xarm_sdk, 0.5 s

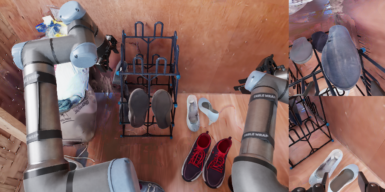R 548 -435 372, 41 49 -77, 77 -64 0, 50. L 590 151 466, 27 -26 -93, 91 -26 34, 88. Camera -3 0 1065, 56 1 -83, 3 -100 0
right.set_servo_cartesian([547.7, -434.8, 372.2, 179.7, -40.0, 50.7])
right.set_gripper_position(488)
left.set_servo_cartesian([589.8, 150.8, 466.1, 160.1, 9.3, 70.8])
left.set_gripper_position(850)

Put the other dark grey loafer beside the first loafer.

right.set_servo_cartesian([547.7, -435.1, 372.5, 179.7, -40.0, 50.7])
right.set_gripper_position(491)
left.set_servo_cartesian([606.3, 139.9, 425.7, 159.6, 9.1, 68.0])
left.set_gripper_position(846)
